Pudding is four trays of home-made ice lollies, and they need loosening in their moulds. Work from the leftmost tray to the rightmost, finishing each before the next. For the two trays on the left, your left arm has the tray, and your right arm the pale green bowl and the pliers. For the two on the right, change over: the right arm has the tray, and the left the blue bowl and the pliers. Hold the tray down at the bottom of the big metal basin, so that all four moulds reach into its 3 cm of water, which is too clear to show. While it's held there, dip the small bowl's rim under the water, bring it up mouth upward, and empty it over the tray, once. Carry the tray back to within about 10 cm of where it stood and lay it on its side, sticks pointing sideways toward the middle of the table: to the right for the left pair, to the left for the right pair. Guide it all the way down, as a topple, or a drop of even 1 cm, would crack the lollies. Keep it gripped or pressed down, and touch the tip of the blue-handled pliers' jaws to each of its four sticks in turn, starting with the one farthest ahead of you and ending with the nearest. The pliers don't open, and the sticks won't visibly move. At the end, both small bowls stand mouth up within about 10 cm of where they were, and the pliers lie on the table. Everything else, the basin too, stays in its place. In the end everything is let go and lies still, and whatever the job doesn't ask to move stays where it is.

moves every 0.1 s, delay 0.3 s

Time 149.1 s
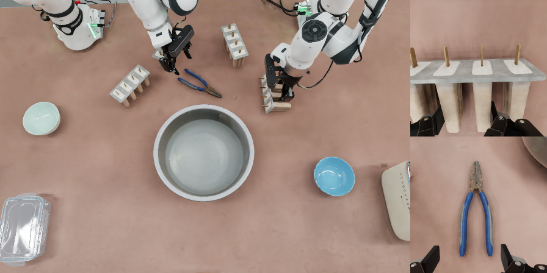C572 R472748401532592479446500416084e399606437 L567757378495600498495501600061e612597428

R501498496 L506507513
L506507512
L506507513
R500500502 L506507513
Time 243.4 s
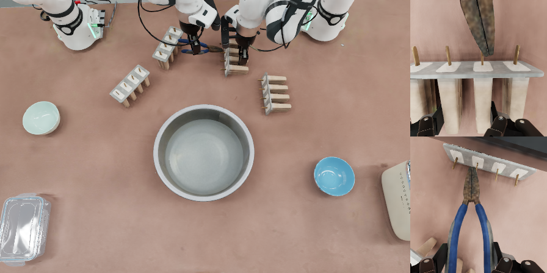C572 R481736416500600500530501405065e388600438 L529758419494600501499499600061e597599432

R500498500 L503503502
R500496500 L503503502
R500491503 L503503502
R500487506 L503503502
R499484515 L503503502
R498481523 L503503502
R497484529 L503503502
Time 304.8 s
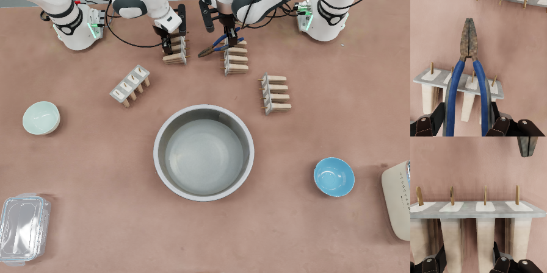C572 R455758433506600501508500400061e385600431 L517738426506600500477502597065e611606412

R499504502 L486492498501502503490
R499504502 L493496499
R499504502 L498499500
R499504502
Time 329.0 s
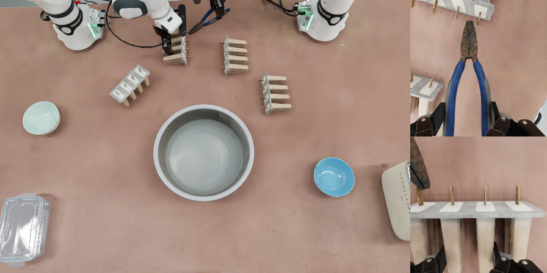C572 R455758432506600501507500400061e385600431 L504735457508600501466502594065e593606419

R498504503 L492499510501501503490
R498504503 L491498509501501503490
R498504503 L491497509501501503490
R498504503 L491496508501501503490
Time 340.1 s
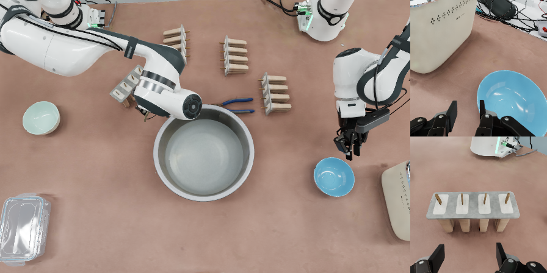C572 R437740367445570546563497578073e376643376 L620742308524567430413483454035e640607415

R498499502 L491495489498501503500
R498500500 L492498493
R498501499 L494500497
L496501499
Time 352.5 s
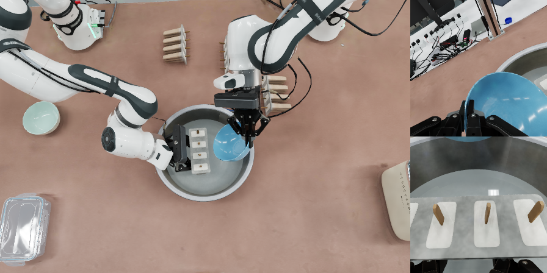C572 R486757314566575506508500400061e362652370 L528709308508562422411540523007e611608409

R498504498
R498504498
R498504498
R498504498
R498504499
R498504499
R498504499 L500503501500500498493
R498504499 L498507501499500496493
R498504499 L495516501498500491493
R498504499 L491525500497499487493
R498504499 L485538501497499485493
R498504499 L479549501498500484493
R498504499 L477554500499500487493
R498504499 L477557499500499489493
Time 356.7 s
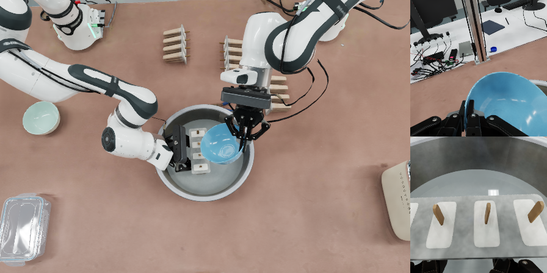C572 R486757314566575506508500400061e362652370 L520695302489554417406522527007e615606411

R498504499 L466480514471500467493
R498504499 L463494515471500467493
R498504499 L461508516471500467493
R498504499 L460517517471499467493
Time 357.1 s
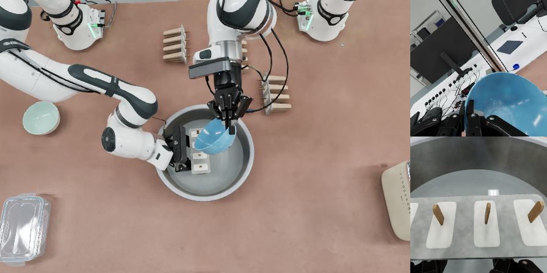C572 R486757314566575506508500400061e362652370 L510677310507521403426566509007e601605416

R498504499 L464522514474499470493
R498504499 L467522511477499473493
R498504499 L474519504484498480493
R498504499 L480514500488498486493
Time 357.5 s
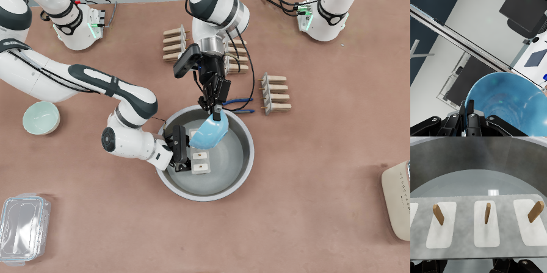C572 R486757314566575506508500400061e362652370 L501674316507491401449585489007e590611413

R498504499 L486509497493497492493
R498504499 L490507497496498495493
R498504499 L491507497498498497493
R498504499 L492507498499498498493
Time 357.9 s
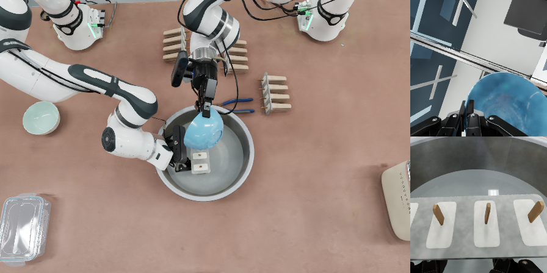C572 R486757314566575506508500400061e362652370 L495678319502472404468591473007e582619409

R498504499 L492508498
R498504499 L492509499
R498504499 L493510499
R498504499 L495509499
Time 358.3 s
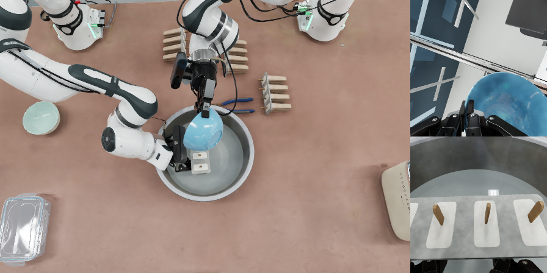C572 R486757314566575506508500400061e362652370 L495677319503472404469591472007e581620408

R498504499 L497506498
R498504499 L499502498
R498504499 L500498498
R498504499 L501496500
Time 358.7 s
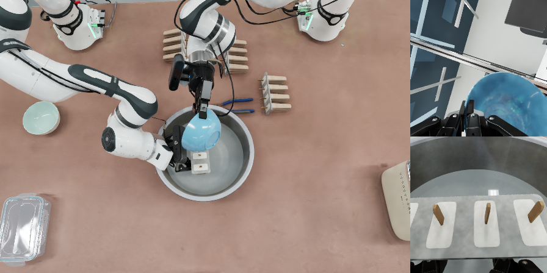C572 R486757314566575506508500400061e362652370 L493680319504471404470591471007e579622408

R498504499 L501497501
R498504499 L501498502
R498504499 L501498502
R498504499 L505497500501501502493
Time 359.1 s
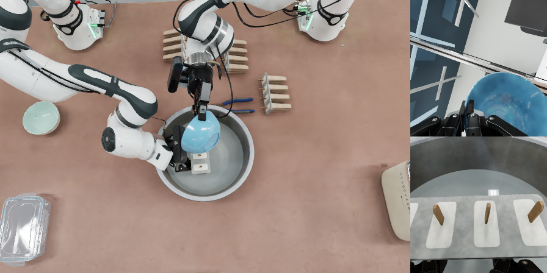C572 R486757314566575506508500400061e362652370 L493680318504471404470591471006e578623407

R498504499 L509497498503500504493
R498501499 L521495491508499510493
R498497499 L533495486513498516493
R498486499 L548498478519497523493
R498475499 L558499475522496527493
R496460502500500501490 L564505475521495527493
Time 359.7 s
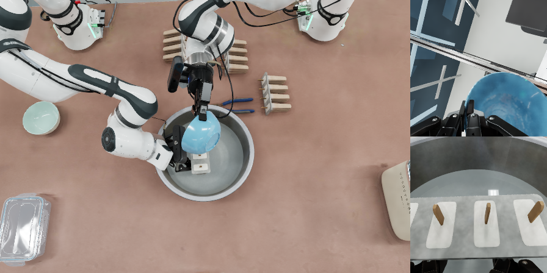C572 R486757314566575506508500400061e362652370 L494679317506473404467590472006e580622407

R494446506501499502490 L566512476519494525493
R489434517503498506490 L567522477516493523493
R483428528505498510490 L567531478515492522493
R471427543508498516490 L570537478515491522493
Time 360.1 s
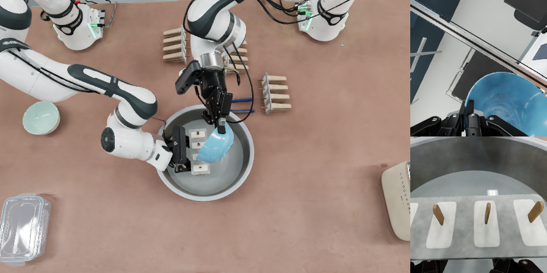C572 R487754312567574505507499400061e362649371 L510679305516496401445583488006e591615408

R462430554509498521490 L573539478515489523493
R449435563511498527490 L577538479514489524493
R439440568512499532490 L579537481513488525493e529486509
R428451570511501538490 L580537485511489526493e529485512
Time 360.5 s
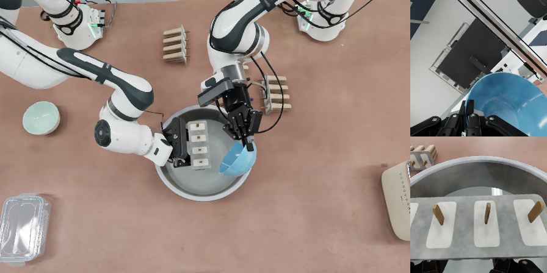C572 R486738316562578510509505401061e361639376 L527687297522510403433573493006e600611408

R422461571510502543490 L581537488510489526493
R417477570506502546490 L581539493509489527493
R415491566502502548490 L581540497508490528493
R416508562496501548490 L580542502507490530493
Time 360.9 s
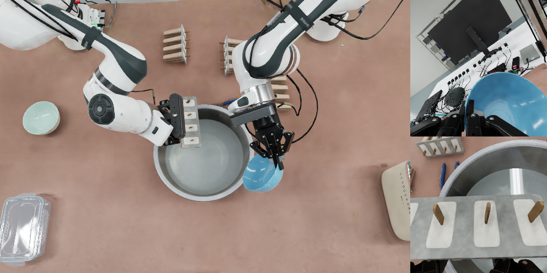C572 R472723333536590523509521403061e363620388 L550698287527527408419558493006e609610407

R417518559492499546490 L577543505505491530493
R422527556487497542490 L576545512505490531493
R425531554484495539490 L573546517505488531493
R429532550482493535490 L570546524506485531493
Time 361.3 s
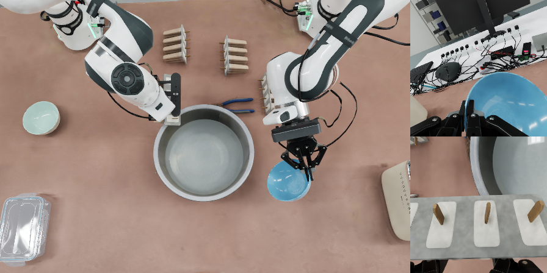C572 R452722353495596529499529404061e368610400 L574711283526542413407535489006e619609408

R433531545481491531490 L567546527506483530493
R440524535482491526490 L561545530506482529493
R448518526483492521490 L556545530507481527493
R459508514486494515490 L545544528506483523493
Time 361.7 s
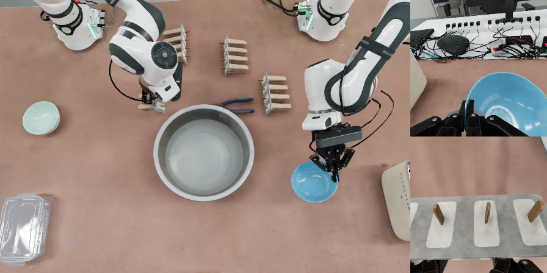C572 R436736371461590518497518402061e374608404 L598725286522552418403509479007e629609408

R468502505488495511490e507491519 L535542524505485520493
R476496496490497507490e504490518 L521539519504489515493
R482492492491498505490 L510536515503492512493
R485489490492498503490 L502531510502494509493
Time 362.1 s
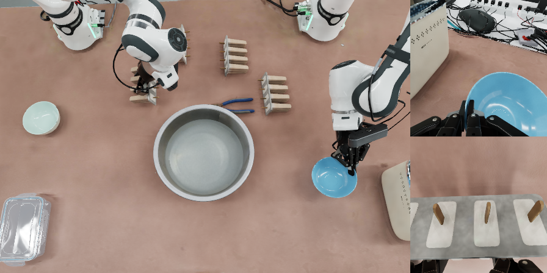C572 R425745382444583506502508400061e379608406 L616737293523561424408489463007e637610408

R486488489492498503490 L498527507501496507493e523519489
R486488489492498503490 L498521503500496506493e524518491
R486488490492498503490 L497517501499497506493
R487488492493498502490 L498512501499497505493
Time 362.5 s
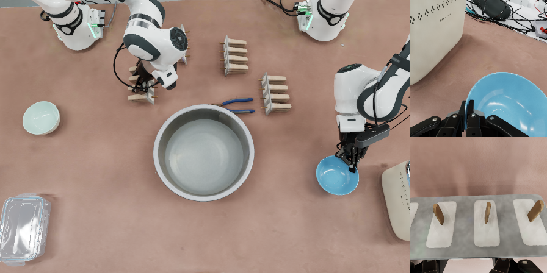C572 R423747384442581504502507400061e381608407 L621747297522566428411484458007e642614406

R490488495495499502490 L497508500499497504493
R494490496496499501490 L496506501500497504493e515510498
R498494497 L496506501500498504493e514509498
R500498499 L497507502500498504493
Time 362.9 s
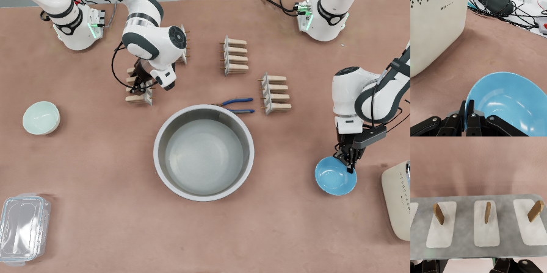C572 R421746382440580500503502400061e380607408 L621751298522566428412483457007e646618404

R502502500 L498506502501498504493
R502504501 L498506503501498503493
R502504500 L498505502
R502504500 L498504502
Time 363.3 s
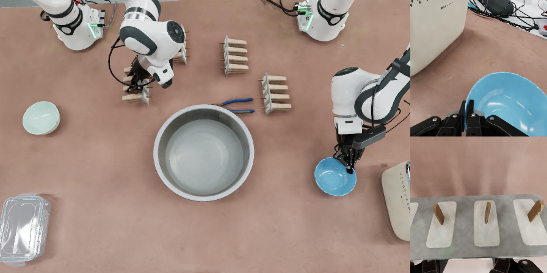C572 R419743381440580496504499400061e379605412 L621751297522565428412481456007e648619404

R502504500 L498504502
R502504500 L498504502
R502504501 L498504502
R502503501 L498504502
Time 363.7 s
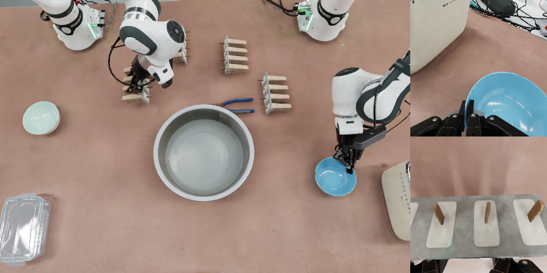C572 R419743381440580496504499400061e379605412 L621752297522566428413479455007e650619404

R502503501 L498504502
R502502500 L498504502
R502501499 L498504502
R502500499 L498504502
R502500498 L498504502
R501499499 L498504502
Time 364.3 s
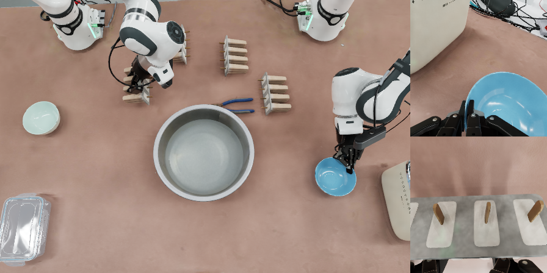C572 R419744381440580497505500400061e380605411 L621752297522566428413479455007e650619404

L498504502
L498504502
L498504502
L498504502
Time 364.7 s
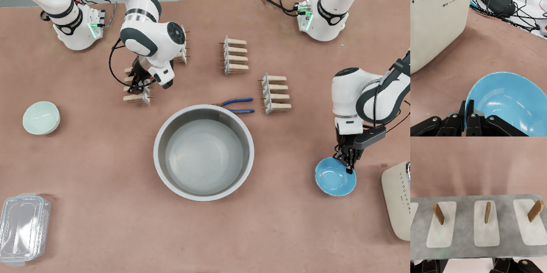C572 R420744381440580497504500400061e380605411 L621752297522566428413479455007e650619404

R498502500 L498502502501500501528
R498504500 L498501502501500501528
R496510500 L498499502501500501528
R495515500 L499496501500500500515
R495521501 L499490502e506496507
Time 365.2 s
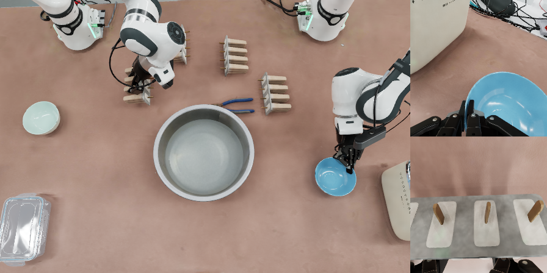C572 R420744381440580497504499400061e380606411 L621752297522566428413479455013e650620404

R496525501 L500485503e506494510
R497524502 L500480508
R498522503 L501478516
R500517503500500497490 L497474523502501498500
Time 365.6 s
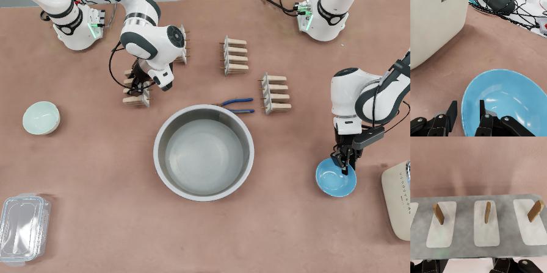C572 R418747380439579497504499400061e380607408 L620752297521566428413478455034e651620404

R502513502500499495490 L494467530503502497500
R502508502500499492490 L484463534505507494540
R500505502499499489490 L477460537506511491540e461454538
R497502503499499485490 L462461539509519487540
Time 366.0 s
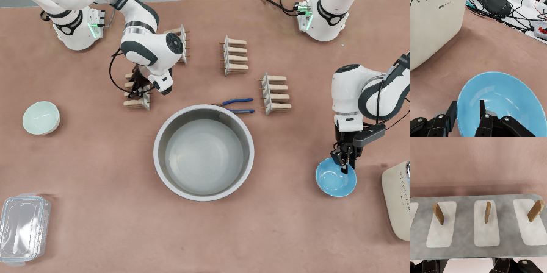C572 R418754380440580498503500400061e381610404 L617749299519566428413477456034e652619407

R494499502499498482490 L451463540511525485533
R493498504500498479490 L441466538510533484520
R493499505500498478490 L434467534509539484507
R492499506501499478490 L429469528505544486500
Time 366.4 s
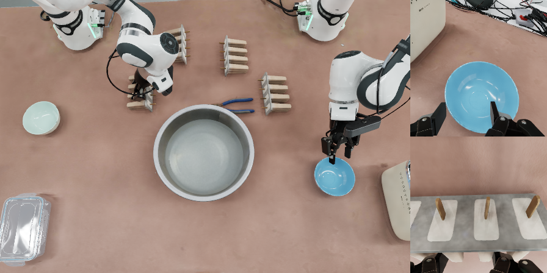C572 R420757380449586499502500400061e379609405 L606741306511571430406484468070e647611412

R492499507501499478490 L425471523502547488500
R492499507501499479490 L425476519499549491500
R493499507500499479490 L425482515497551493500
R493499507500499481490 L428493522496551495500
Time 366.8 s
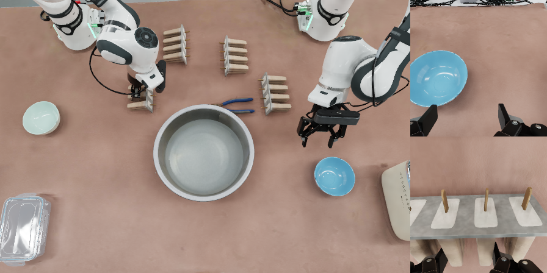C572 R421757379471596499503500400061e371603411 L581733316488577438401499517084e638606416

R493499508500499483490 L430505529497551496500
R493499508500499485490 L436518543500548496500
R493500508500499487490 L442526554502546494500
R492500508499499490490 L453528563504541494500
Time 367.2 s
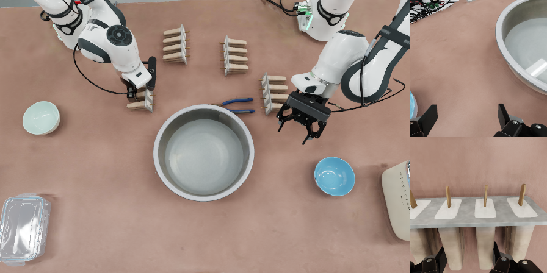C572 R422757379491600500503500400061e367600415 L559729323464577448423507564084e634607412

R492501508499500493490 L460526568505538493500
R492502508499500496490 L470521568505533493500
R491503508 L477517566505530493500
R491503508 L484511556505525495500
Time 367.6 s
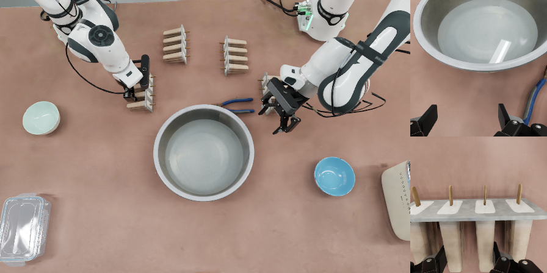C572 R422758379502600500504500400061e364599416 L545738339450581469455506589084e630612404

R491504507 L489508547505521496500
R491504507 L495504531504514497500e476498503
R491505508 L498501520503510498500e481498504
R491504508 L499497508501506499500
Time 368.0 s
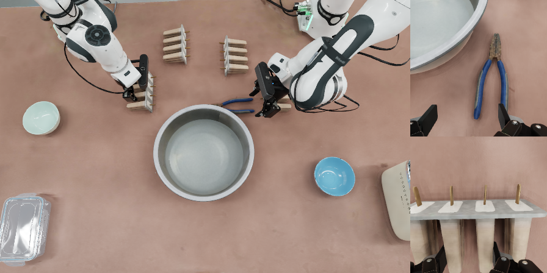C572 R422758379504600500503500400061e364599416 L536746360449585490484502599084e619614401

R491504508 L497493502
R490504508 L497490498
R490504508 L497489497
R490504508 L497489497
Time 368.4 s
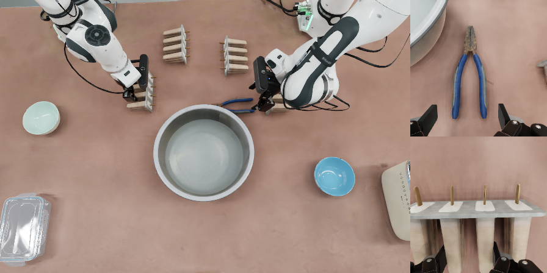C572 R422758379504600500503500400061e364599416 L536749367451587498495500600084e615614401

R490504508 L497489497
R490504508 L498491497
R490504508 L498492498
R490504508 L499494499
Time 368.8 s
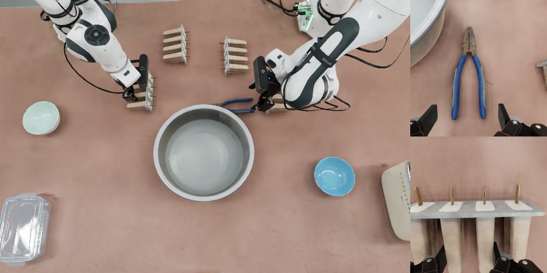C572 R422758379505600499503499400061e364599416 L536749367450587498496499600084e614615401

R490504508 L500495500
R490504508 L501496500
R490504508 L502497500
R490504508 L503499501
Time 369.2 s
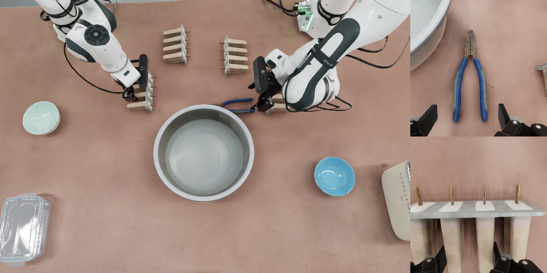C572 R422758379505600499503499400061e364599416 L535748367450586499496499600084e614614401

R490504508 L503501502
R490504508 L503502503
R490504508 L502503504
R490504508 L501502503
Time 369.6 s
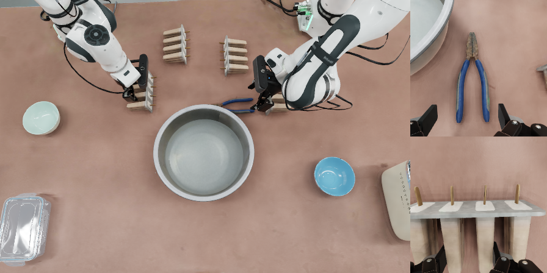C572 R422758379505600499503499400061e364599416 L535746366450586498496500600084e613613402

R490504508 L501501501
R490504508
R490504508
R490504508
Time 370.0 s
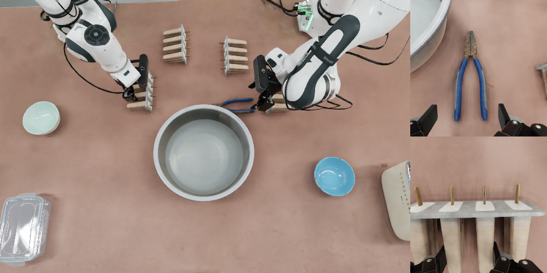C572 R422758379505600499503499400061e364599416 L535747367450587498496500600084e613613402

R490504507 L498503499
R491504507 L496505499
R492504507 L490512499
R492504506 L484519499
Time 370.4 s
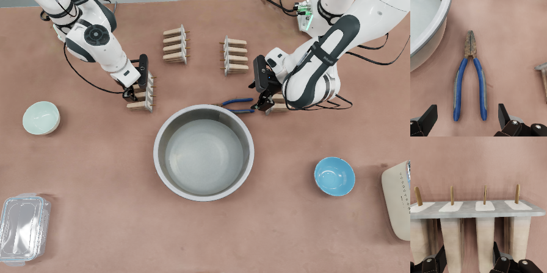C572 R422758379505600499503499400061e364599416 L535747367450587498495500600084e613614402

R494504505 L478527501
R495504504 L473533502
R496504503 L474534501
R498503502500500500490 L475533498
R499503501 L479528496502500502500
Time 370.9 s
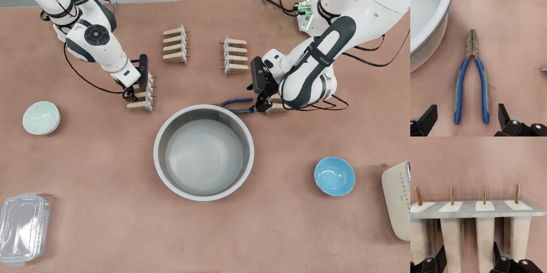C572 R422758379505600499503499400061e364599416 L533750367451587496494501600084e612615401

R499503501 L482524495502500502500
R500503500 L485518495
R500503500 L487514496
R500503500 L488510496
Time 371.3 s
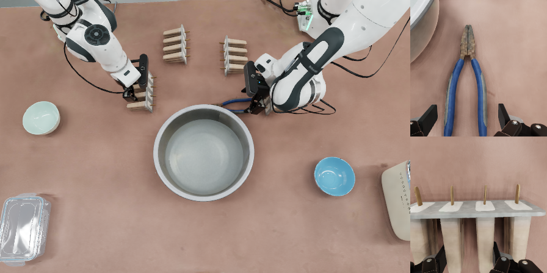C572 R422758379505600499503499400061e364599416 L529757368452588497494500600084e610619396

R500503500 L489508496
R500503500 L489507496
R500503500 L489507496
R500503500 L490507497
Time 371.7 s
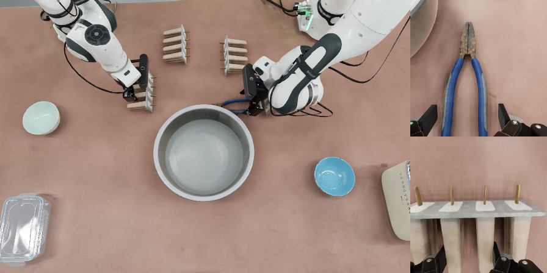C572 R422758379505600499503499400061e364599416 L529760367452588497493499600084e610622394

R500503501 L491507498
R500503501 L493506499
R500503501 L496504500
R500503501 L498501500
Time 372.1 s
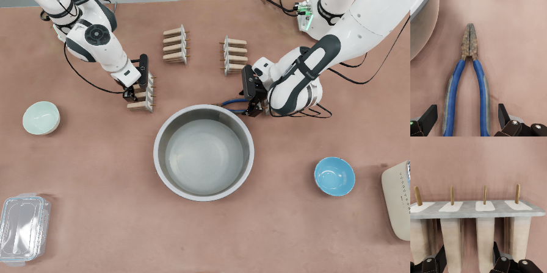C572 R422758379505600499504499400061e364599416 L527760366451587497493500600084e610623394

R500503501
R500503501 L501497499
R500503501 L502497500
R500503501 L503497500
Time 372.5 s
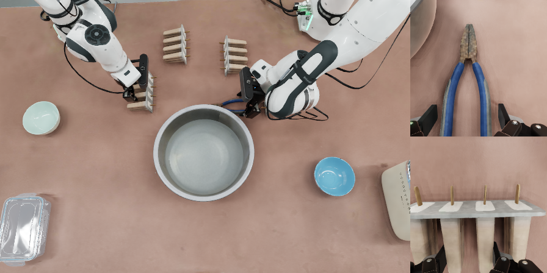C572 R422758379505600499504499400061e365599416 L526762366450587498494499600084e609625392

R500503501 L503497500
R500503501 L503497500
R500503501 L503497500
R500503501 L503497500
R500503501 L503497500
R500503501 L503498500
R500503501 L503498501
R500503501 L503499502
R500503501 L502500503
R500503501 L502500504
